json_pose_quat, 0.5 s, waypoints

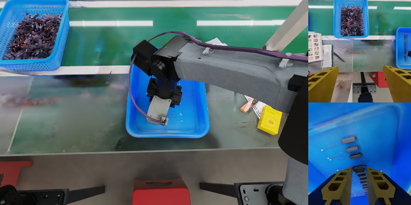R 293 -40 40, 3 2 -100, 29 96 3, 26. L 274 392 317, 50 -1 -87, 1 -100 2, 93. Camera 62 0 547, 41 -2 -91, -3 -100 1
{"right": {"position": [0.293, -0.040, 0.040], "rotation": [0.011, 0.144, 0.989, 0.014], "gripper": 0.026}, "left": {"position": [0.274, 0.392, 0.317], "rotation": [0.008, 0.966, 0.008, 0.257], "gripper": 0.093}}

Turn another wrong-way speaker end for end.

{"right": {"position": [0.290, -0.040, 0.028], "rotation": [0.000, 0.133, 0.991, 0.002], "gripper": 0.016}, "left": {"position": [0.274, 0.392, 0.318]}}
